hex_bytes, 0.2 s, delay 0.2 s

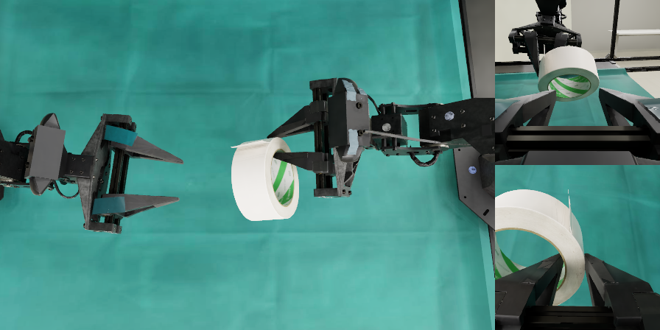R 56 625 165, -88 48 2, -2 -9 100, 19. L -82 606 113, 100 0 -9, -9 1 -100, 45. Camera 780, 3 98 21, 100 -3 0

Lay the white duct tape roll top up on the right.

7B76F68158BD67A73CFFF8068078008008008004B5
